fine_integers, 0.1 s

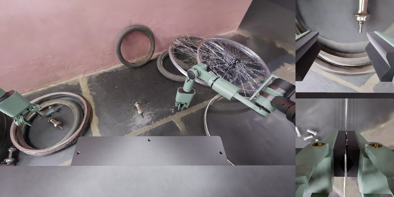R 601 -217 39, 1 0 -100, -12 -99 0, 1. L 448 619 187, -5 -7 -100, 84 -54 0, 51. Base. Camera 108 1 877, 56 1 -83, 0 -100 -1
60088,-21702,3920,31322,-1825,125,131,44778,61874,18681,27253,14817,-1162,5097,0,0,0

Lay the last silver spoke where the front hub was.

57381,-18341,3922,31310,-2677,95,0,44770,61867,18693,27254,14815,-1161,5160,-1,0,7
